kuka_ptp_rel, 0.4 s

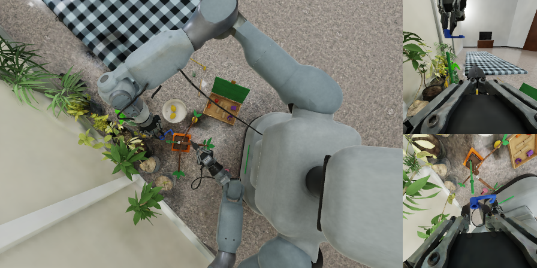R joints 32 56 -66 77 -147 0 85, 465 -52 467, -31 38 -87, -77 -64 -1, 20. L joints 29 -43 76 -116 -23 -24 -52, 346 -55 383, 76 -64 0, -64 -76 1, 0. Camera 286 -44 1251, 2 -6 -100, -99 -15 -1

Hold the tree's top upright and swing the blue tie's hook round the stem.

R: PTP_REL {A1 3.45, A2 0.75, A3 -7.86, A4 1.08, A5 4.14, A6 -1.70, A7 -5.05}
R: GRIP(12.9)
